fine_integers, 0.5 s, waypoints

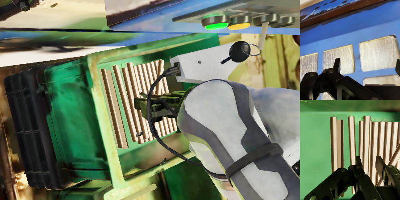R 544 -485 141, 17 7 -98, 51 -86 3, 29. L 352 264 409, 49 -2 -87, 0 100 -3, 88. Camera 292 91 817, 28 -63 -73, 16 -71 68
54385,-48530,14149,-29991,-8206,-2789,2874,35184,26402,40882,-147,26251,-369,8774

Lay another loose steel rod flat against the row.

53818,-48565,12433,-29995,-8274,-2560,2918,35185,26404,40886,-147,26250,-369,8769
